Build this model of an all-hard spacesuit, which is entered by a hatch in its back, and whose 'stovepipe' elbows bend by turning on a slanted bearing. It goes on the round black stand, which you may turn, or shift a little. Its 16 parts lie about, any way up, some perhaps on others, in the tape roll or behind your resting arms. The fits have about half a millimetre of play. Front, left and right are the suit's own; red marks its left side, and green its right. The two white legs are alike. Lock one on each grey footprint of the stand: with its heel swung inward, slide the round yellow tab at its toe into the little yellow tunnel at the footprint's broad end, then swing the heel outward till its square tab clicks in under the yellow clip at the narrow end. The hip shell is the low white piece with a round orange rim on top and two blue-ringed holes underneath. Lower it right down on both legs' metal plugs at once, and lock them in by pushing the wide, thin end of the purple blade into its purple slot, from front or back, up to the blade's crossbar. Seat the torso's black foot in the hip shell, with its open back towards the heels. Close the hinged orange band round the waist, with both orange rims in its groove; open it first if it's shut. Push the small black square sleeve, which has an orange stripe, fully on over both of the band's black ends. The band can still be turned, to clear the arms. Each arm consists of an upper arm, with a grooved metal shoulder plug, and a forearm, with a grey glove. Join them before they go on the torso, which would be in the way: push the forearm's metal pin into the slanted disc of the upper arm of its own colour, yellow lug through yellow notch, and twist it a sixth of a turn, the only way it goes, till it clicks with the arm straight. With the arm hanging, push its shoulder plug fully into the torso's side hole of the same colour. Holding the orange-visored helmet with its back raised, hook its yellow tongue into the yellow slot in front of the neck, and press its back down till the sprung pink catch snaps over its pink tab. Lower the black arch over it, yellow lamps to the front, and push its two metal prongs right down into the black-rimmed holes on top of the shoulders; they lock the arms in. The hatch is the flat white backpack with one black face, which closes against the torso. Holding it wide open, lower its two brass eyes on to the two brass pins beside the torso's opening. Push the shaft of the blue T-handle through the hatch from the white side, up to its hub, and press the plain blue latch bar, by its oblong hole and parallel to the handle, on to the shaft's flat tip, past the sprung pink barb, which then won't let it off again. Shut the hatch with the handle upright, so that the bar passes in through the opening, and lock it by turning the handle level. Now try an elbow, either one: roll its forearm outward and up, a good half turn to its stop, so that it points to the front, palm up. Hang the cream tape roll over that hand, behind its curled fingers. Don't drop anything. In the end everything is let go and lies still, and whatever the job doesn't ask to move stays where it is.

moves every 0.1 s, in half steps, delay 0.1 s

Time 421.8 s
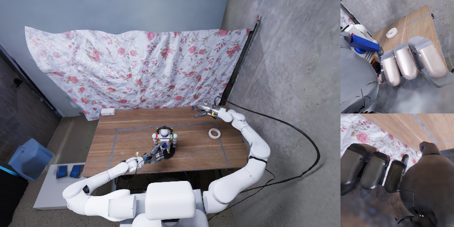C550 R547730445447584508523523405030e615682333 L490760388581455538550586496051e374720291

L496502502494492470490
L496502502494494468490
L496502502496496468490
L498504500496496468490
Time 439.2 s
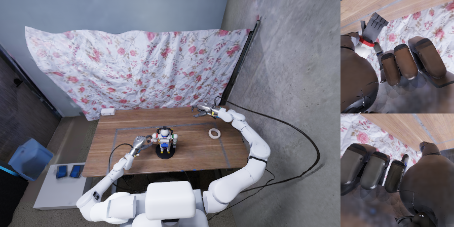C550 R547730445447584508523523405031e615682333 L459784413546577545491453588028e384740288

L495490512500526524490
L497490512500526526490
L497490512500526526490
L497490512500528524490
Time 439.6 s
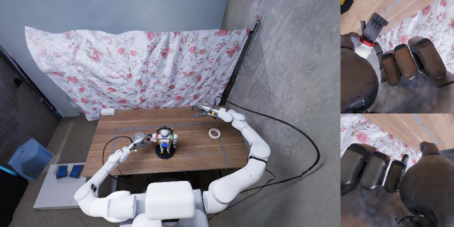C550 R547730445447584508523523405031e615682333 L458782415539584537516454587028e382734297

L499490512500528524490
L501488512500526524490
L503488512500526524490
L505488512500526524490
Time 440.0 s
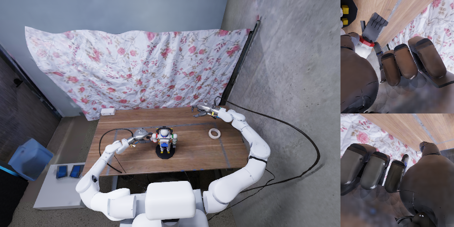C550 R547730445447584508523523405031e615682333 L458780417530590530541459582028e383729308

L505488512500528524490
L507490513500528524490
L507490513500526524490
L507490513500526524490
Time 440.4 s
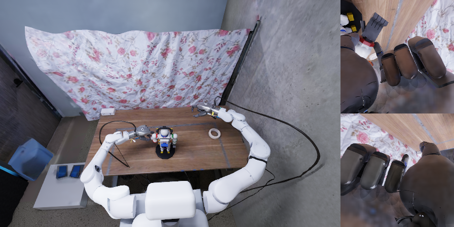C550 R547730445447584508523523405031e615682333 L458778419519595526562468571028e388724321

L509490511500528524490
L509490511500528524490
L507492509499516514514
L506496504498504504508
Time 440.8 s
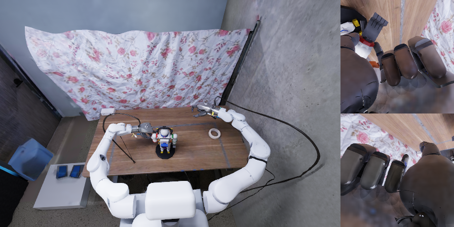C550 R547730445447584508523523405031e615682333 L460776421509597524577478560028e394718332

L505496512500500500527
L511490521500500500522
L513484521502500498510e507478517
L513482517506500496500e498482506
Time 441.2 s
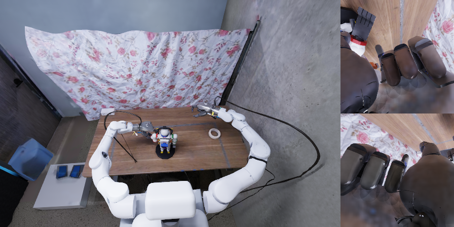C550 R547730445447584508523523405031e615682333 L461775424509597524577478560052e396716335

L511484513506500498500
L513486511506500496500
L515484511506500496500
L517484509506500496500
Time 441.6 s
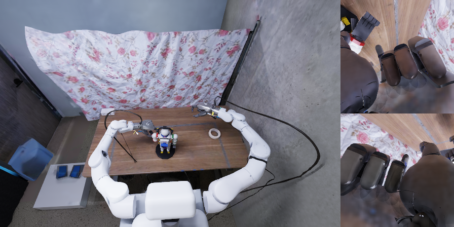C550 R547730445447584508523523405031e615682333 L462773427510595528576474559052e395715335

L520484507506498494500
L522484507506498494500
L522490503506500496500
L522490501506500496500
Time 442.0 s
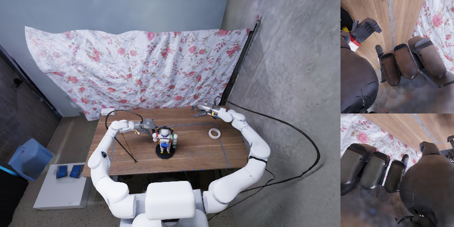C550 R547730445447584508523523405031e615682333 L465770429512594533575470559052e394716334

L516494499
L514498497502500496500
L516498497504500496500
L514498495
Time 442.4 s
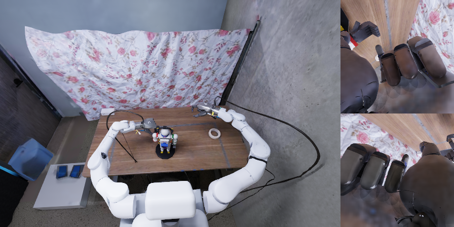C550 R547730445447584508523523405031e615682333 L468769429513592536574467559052e394717333

L514500495
L514500495502502498500
L516500495
L517502493502500496500
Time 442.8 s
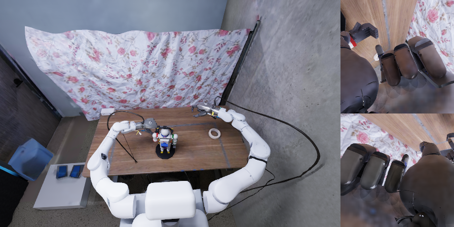C550 R547730445447584508523523405031e615682333 L469768430513592538573465558052e394718332

L512502495
L506504494
L504504494
L504504494
